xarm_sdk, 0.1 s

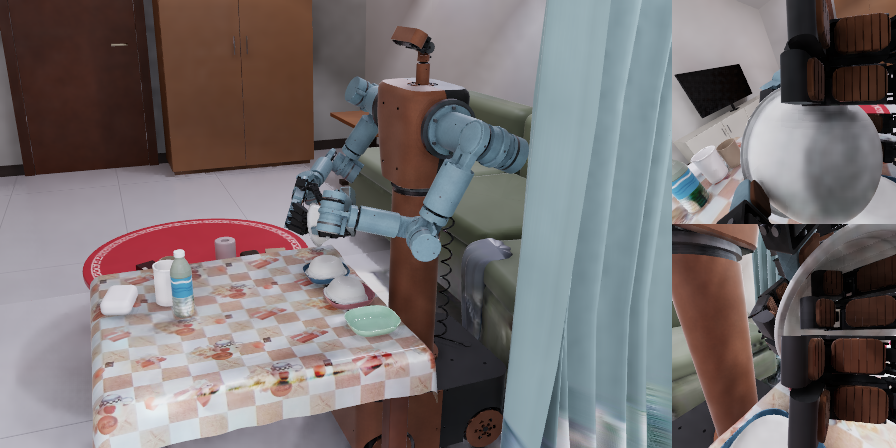R 288 -44 243, -85 49 -18, -50 -68 54, 3, tips -71 -82 99, -68 -97 102, -41 -91 86, -14 -81 60, 5 -92 52. L 311 -14 219, 84 -49 -24, -52 -85 -9, 107, tips -74 53 118, -98 173 111, -72 182 109, -12 83 62, 8 92 55. Camera 905 1736 894, -32 -88 -34, -94 34 0
right.set_servo_cartesian([288.2, -43.7, 242.9, 108.5, 55.5, -104.5])
right.set_gripper_position(15)
right.move_thumb(-71.3, -81.9, 98.9)
right.move_index(-68.2, -97.1, 102.2)
right.move_middle(-40.6, -91.0, 85.6)
right.move_ring(-14.1, -80.9, 60.0)
right.move_little(5.3, -92.1, 52.5)
left.set_servo_cartesian([310.7, -13.6, 219.4, -160.8, -75.0, -50.2])
left.set_gripper_position(617)
left.move_thumb(-73.7, 52.5, 118.2)
left.move_index(-98.2, 173.3, 111.4)
left.move_middle(-72.4, 182.2, 109.3)
left.move_ring(-12.1, 82.5, 61.5)
left.move_little(8.3, 92.2, 54.7)

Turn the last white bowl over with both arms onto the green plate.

right.set_servo_cartesian([291.6, -44.0, 241.4, 81.5, 57.1, -127.2])
right.set_gripper_position(0)
right.move_thumb(-71.4, -82.1, 98.8)
right.move_middle(-40.7, -91.3, 85.9)
right.move_ring(-14.1, -80.8, 59.7)
right.move_little(5.3, -92.2, 52.8)
left.set_servo_cartesian([312.4, -13.7, 221.3, -169.1, -61.8, -42.5])
left.set_gripper_position(332)
left.move_thumb(-74.0, 52.5, 118.3)
left.move_index(-98.3, 173.7, 111.3)
left.move_ring(-12.0, 82.4, 61.1)
left.move_little(8.3, 91.8, 53.9)
